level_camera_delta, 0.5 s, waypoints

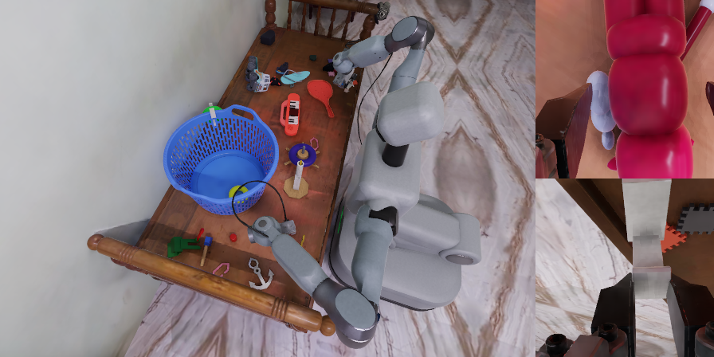R 487 1061 1297, 41 75 51, -78 0 63, 16. L 43 1120 393, 16 94 31, 21 28 -94, 56. Camera 1180, 0 86 51, 100 0 0

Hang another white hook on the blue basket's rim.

R384440376474508529484 L418481498472504553492
